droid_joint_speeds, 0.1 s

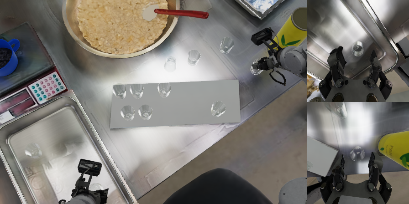R joints -28 -4 21 -81 -2 -5 48, 431 -576 84, 43 0 -90, 0 -100 0, 75. L joints 132 50 -108 -130 -20 20 -13, 337 201 90, 31 -19 -93, -66 -75 -7, 76. Camera 194 53 1194, 27 -16 -95, -51 -86 0

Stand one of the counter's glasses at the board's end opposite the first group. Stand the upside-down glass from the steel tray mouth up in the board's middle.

[-0.05, -0.14, -0.05, 0.14, -0.04, 0.00, -0.12, 0.37, 0.27, 0.03, -0.05, 0.09, 0.04, 0.10, 0.13, 0.37]
